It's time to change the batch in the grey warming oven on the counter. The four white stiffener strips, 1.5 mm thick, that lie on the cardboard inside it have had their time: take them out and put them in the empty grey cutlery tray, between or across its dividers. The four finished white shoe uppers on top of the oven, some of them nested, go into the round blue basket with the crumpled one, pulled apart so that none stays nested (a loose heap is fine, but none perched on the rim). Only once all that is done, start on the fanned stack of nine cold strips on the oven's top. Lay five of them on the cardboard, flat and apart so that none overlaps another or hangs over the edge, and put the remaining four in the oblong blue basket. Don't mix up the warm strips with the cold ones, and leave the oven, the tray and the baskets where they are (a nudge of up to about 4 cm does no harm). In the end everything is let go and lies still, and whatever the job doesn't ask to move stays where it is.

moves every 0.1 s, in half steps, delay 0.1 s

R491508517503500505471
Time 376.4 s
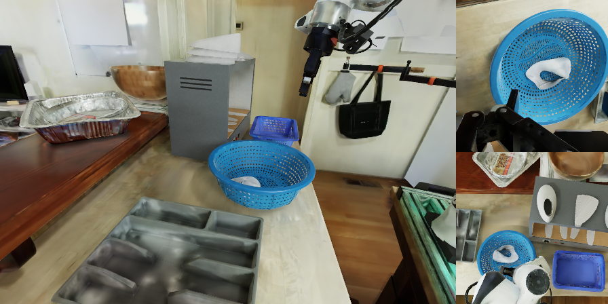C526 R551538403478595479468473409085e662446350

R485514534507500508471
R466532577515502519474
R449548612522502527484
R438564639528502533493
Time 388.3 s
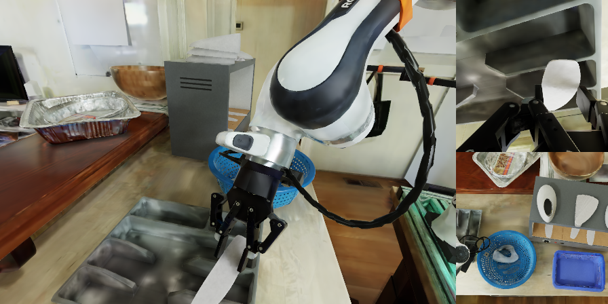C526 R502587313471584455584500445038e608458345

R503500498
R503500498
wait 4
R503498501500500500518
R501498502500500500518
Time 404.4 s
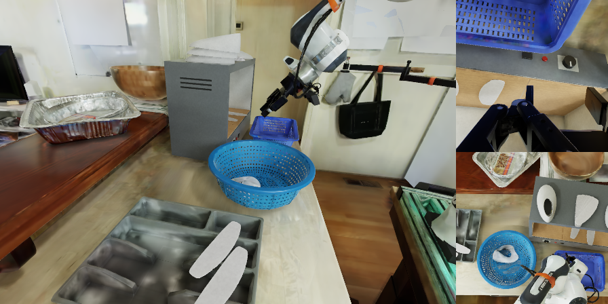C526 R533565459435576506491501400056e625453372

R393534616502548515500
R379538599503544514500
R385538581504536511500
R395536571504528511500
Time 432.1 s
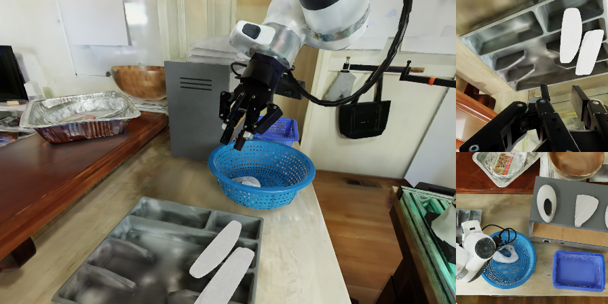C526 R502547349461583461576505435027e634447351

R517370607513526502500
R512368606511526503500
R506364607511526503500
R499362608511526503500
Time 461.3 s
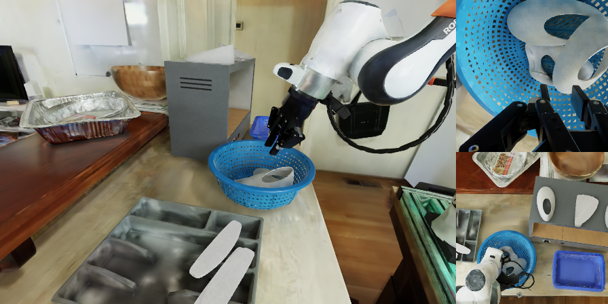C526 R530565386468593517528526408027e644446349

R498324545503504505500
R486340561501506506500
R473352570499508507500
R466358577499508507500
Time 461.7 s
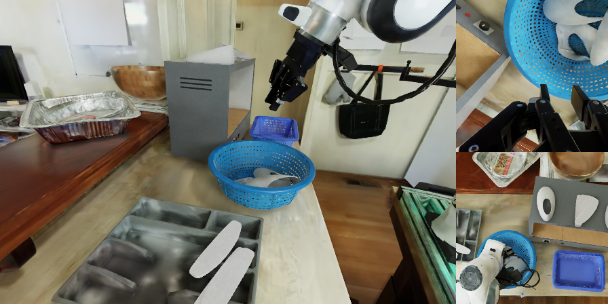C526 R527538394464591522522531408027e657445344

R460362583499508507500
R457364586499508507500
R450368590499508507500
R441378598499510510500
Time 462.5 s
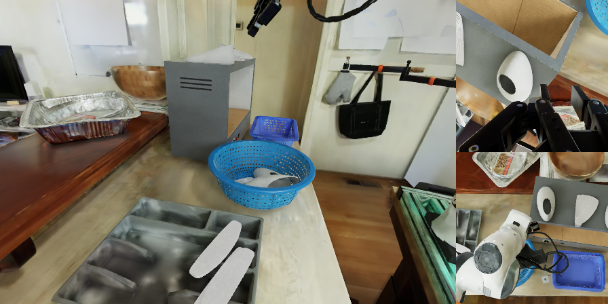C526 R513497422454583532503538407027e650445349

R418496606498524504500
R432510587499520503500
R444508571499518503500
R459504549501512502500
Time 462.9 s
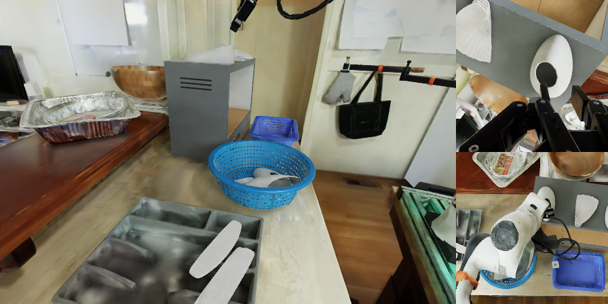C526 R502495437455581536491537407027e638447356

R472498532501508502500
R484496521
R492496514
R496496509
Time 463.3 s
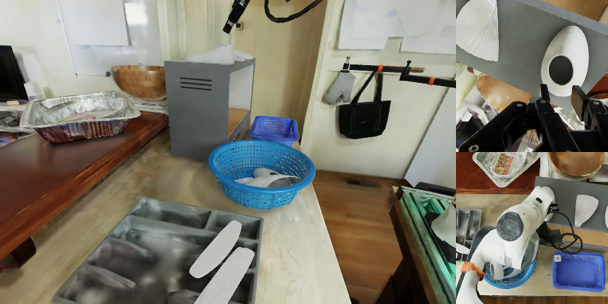C526 R498496441455581538487536408027e633448360

R499498507
R499500507
R501502506
R500502504
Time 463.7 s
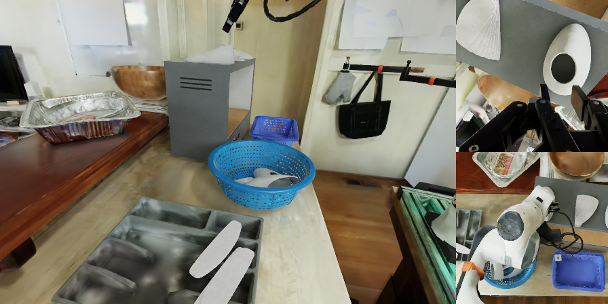C526 R498495442455581538487537408027e632448360

hold
hold
R498500497
R500500496
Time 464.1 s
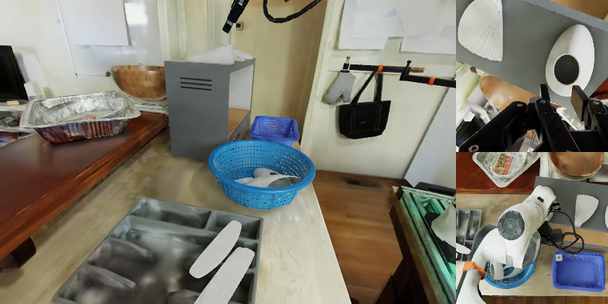C526 R498496443455580539487537408027e632448360

hold
hold
hold
hold
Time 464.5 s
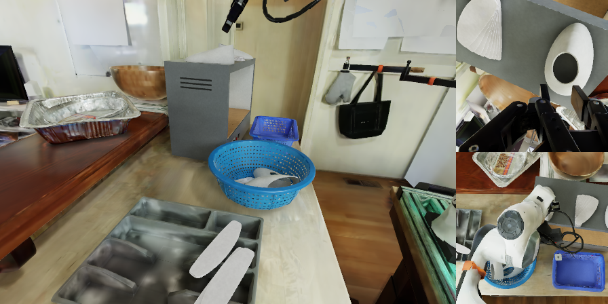C526 R498496442455581539487537408027e631449360

R494514506
R485526513
R473544522
R465556531
R465554531
R468548532
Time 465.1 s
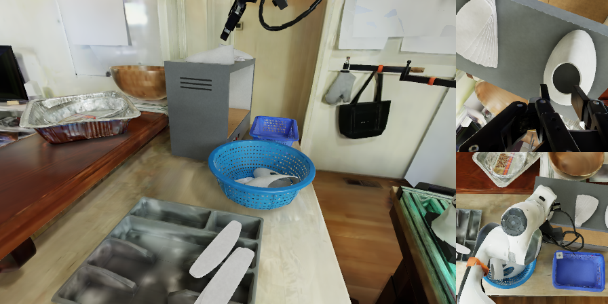C526 R496502444457582538487536408027e629450362

R476540527
R483532523
R489518518
R494510513
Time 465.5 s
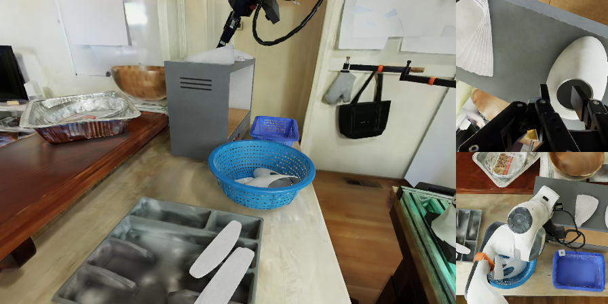C526 R493509448458582538487536408027e625452365

R495502507
R497498506
R496498505
R496498505
R496498505
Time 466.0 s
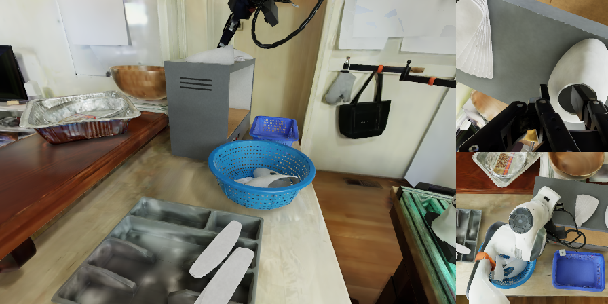C526 R493510448457582538487536408027e624452365

R498500505
R502502503
R504504502
R504504500
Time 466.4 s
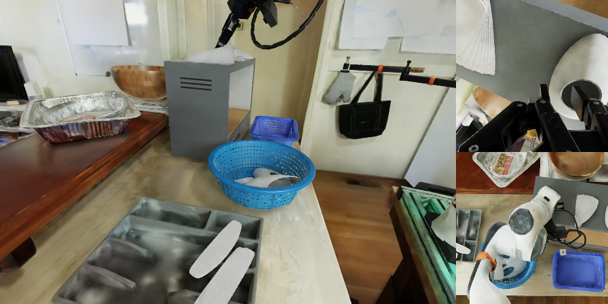C526 R492510449456581539486537408027e624452365

R503502498
R502500496
R502498496
R502498496
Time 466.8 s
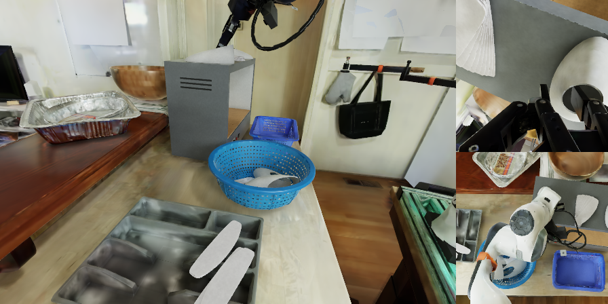C526 R492510450456581539486537408027e624452365

R502498496
R502498496
R502498496
R502498496
R503498498
R503498498
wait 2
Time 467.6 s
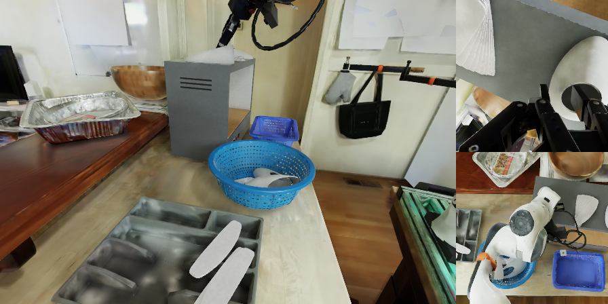C526 R492510449455581539487537408027e624452365

hold
R500500500499500498473
R500500500499500498473
R500500500499500498476
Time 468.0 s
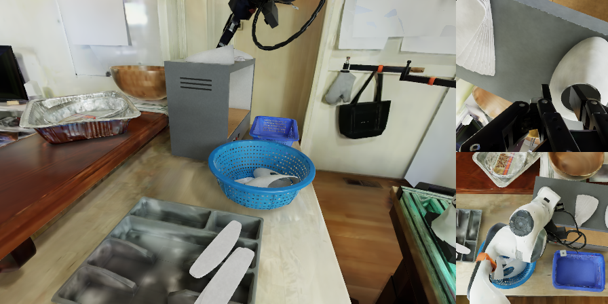C526 R493510449455581539487537408019e624452365

R500500500499502498486
R500500500499502498494
R500502500499502498494
R500500500499502498494
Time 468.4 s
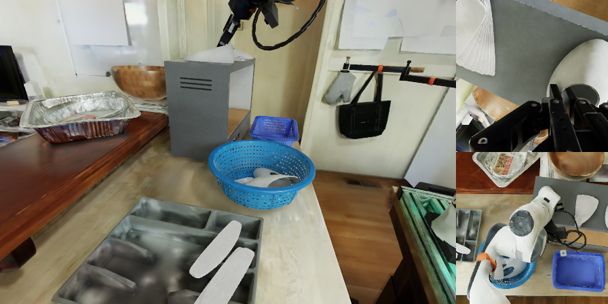C526 R493510449456581539487537408006e624452365

hold
hold
hold
hold
hold
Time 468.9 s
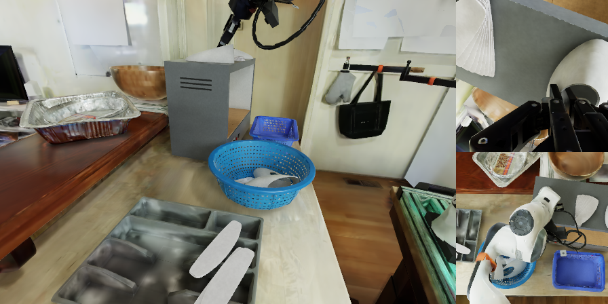C526 R493510449456581539487537408005e624452365

hold
hold
hold
hold
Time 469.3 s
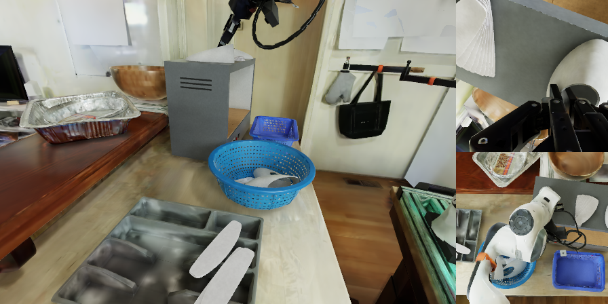C526 R493510449457581539487537408005e624452365

R496502500
R496502500
R496502500
hold
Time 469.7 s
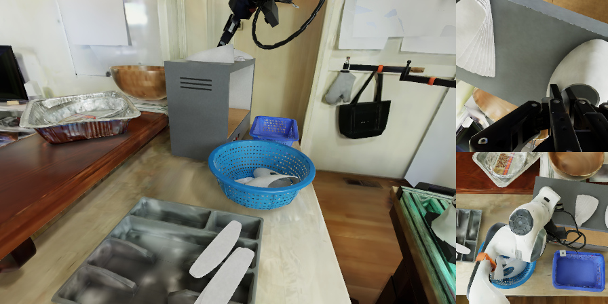C526 R493510449457581539486537408005e624452365

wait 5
R501482502
R501462502
R512432493
R525408483498496501495
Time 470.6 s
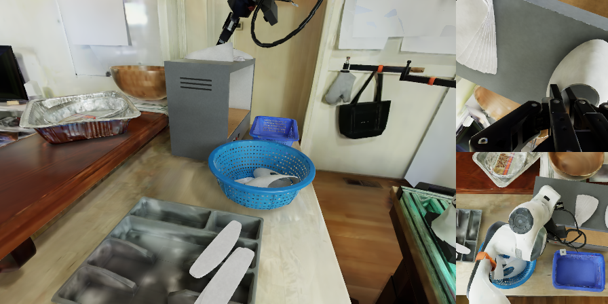C526 R492508449456581539486537408005e625452365

R567422455496492498495
R606444428495486496495
R641476404494480494495
R663502387493478492495
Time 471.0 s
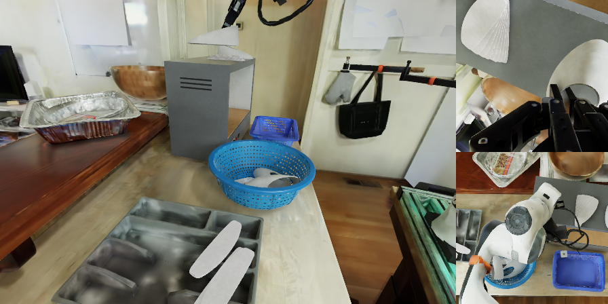C526 R498497446456581538488537408005e630449361

R670540378493476492495
R665568374493474492495
R637610381493468492495
R605638390492464493495
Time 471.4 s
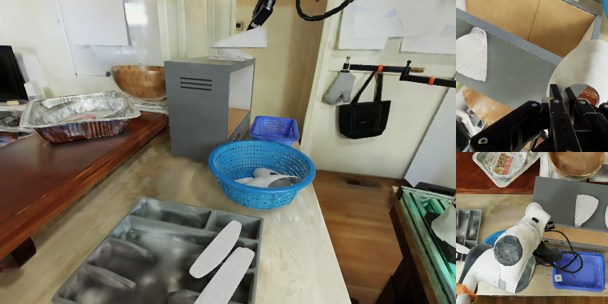C526 R517500432457585532498534406005e647445352

R563660409493464495495
R534670426494466497495
R516676438494466497495
R504674450494468497495
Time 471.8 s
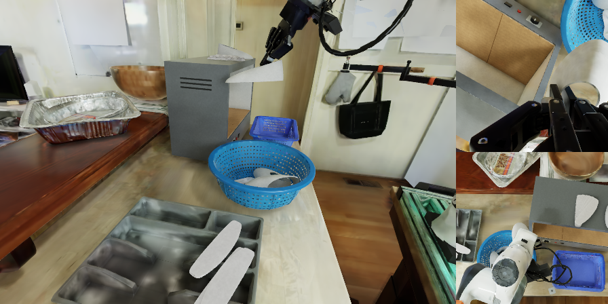C526 R525523418458588521515529405005e654445349

R497660463495472498495
R495648475497474499495
R496636484501482502495
R497628490502490503495
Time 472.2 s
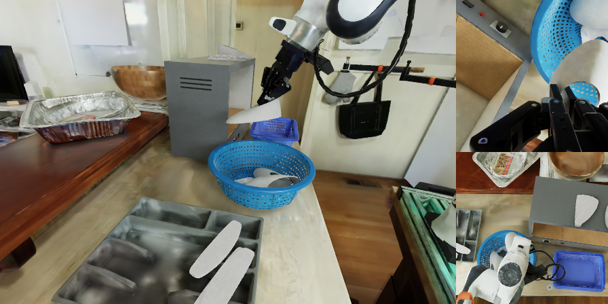C526 R525547411459591511528524407005e647445353

R502626495503494505495
R504624500505496504495
R507620505505496504495
R509614511506498503495
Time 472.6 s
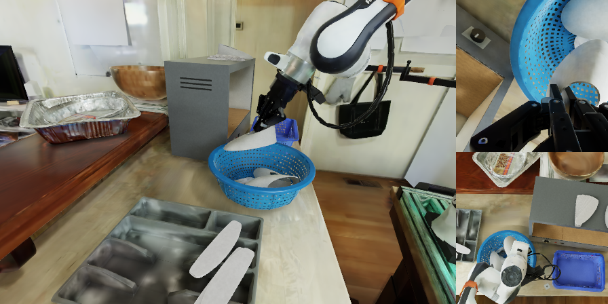C526 R523566409459591509530523407005e635447357

R511594515508498502495
R506576515508498502495
R502548515508498502495
R502528520508498502495
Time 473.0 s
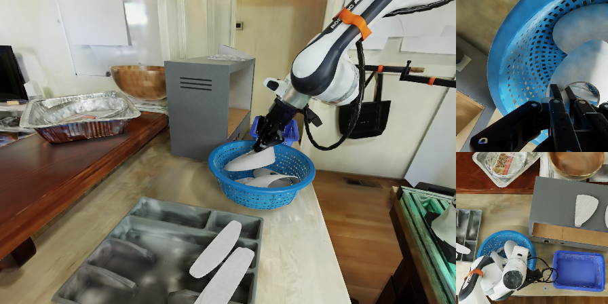C526 R524581408458591508531523408005e624451358

R504510523508500502495
R507500521505500502495
R509496520505500502495
R512496516505500502495
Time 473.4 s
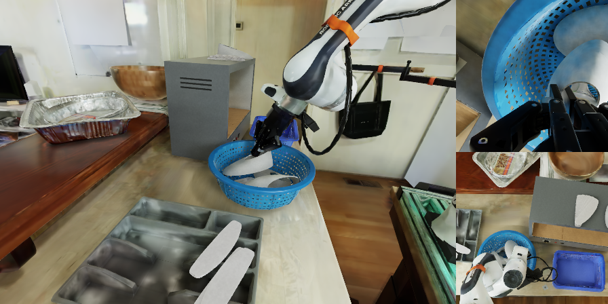C526 R523584408458590509531523408005e620452359

R512496516505500502495
R512498514
R509498508
R508500502
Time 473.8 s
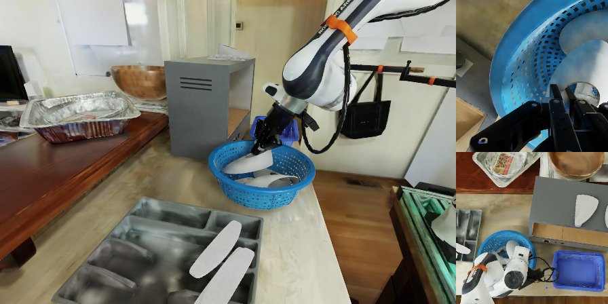C526 R523584410458590510531525408005e620452360

R506500499
R507500496
R504500495
R505500497
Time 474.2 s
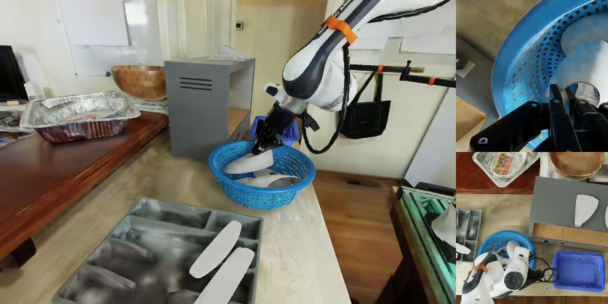C526 R524584411458590511531526408005e620452360

R503498498
hold
R499496498
R499496498
R499496498
R499496498
R499496498
hold
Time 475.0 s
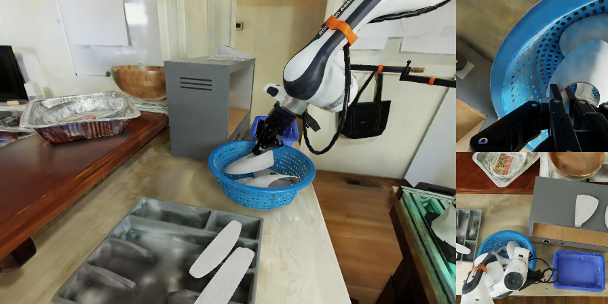C526 R524584410458590511531526408005e620452360

hold
hold
R502500499500500500522
R502500499500500500522
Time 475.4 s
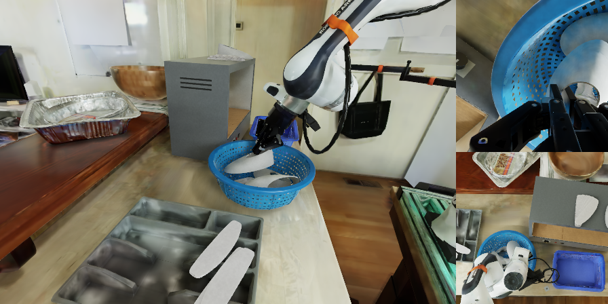C526 R524583411457590511531526408006e620452359

R502500499500500500521
R502500499500500500511
R500502500
R499502498
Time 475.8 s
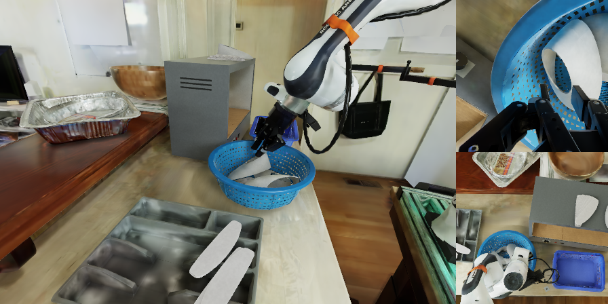C526 R524583410457590511531526408027e621452359

hold
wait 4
R503480501
R504460500
R509412500
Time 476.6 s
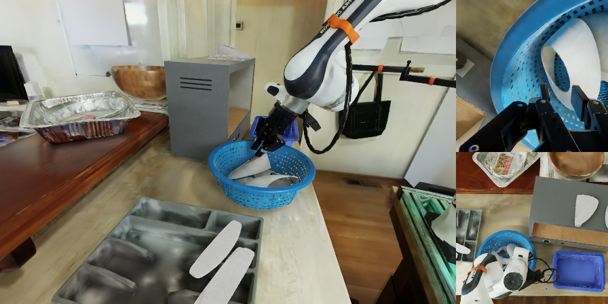C526 R524583410457590511531526409027e622452359

R518372495
R527340503496506500500
R537322516494508501500
R540326551496524505500
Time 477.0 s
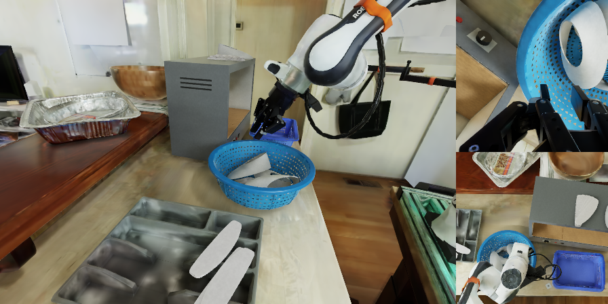C526 R523565412456589513532529410027e634448357

R539338581499536507500
R533358610501544511500
R521372626503548510500
R513382635503548510500
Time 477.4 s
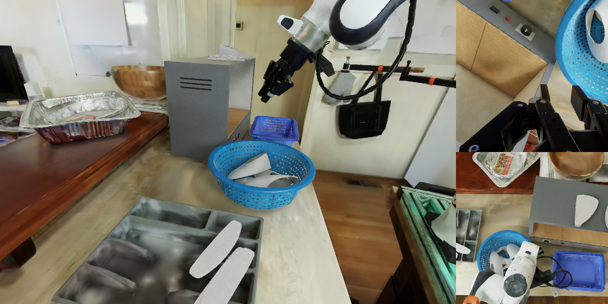C526 R527540424452585521516532407027e650445354

R506384639505550509500
R503384643505550509500
R504382645505550509500
R496388652503552510500
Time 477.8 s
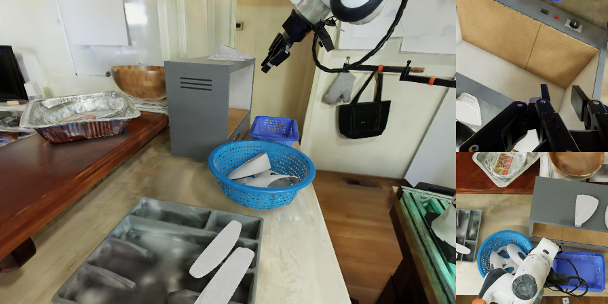C526 R529520443451580535491536407027e652445353

R491394659503552510500
R475412671503550510500
R462426680505548509500
R445450690502528503500
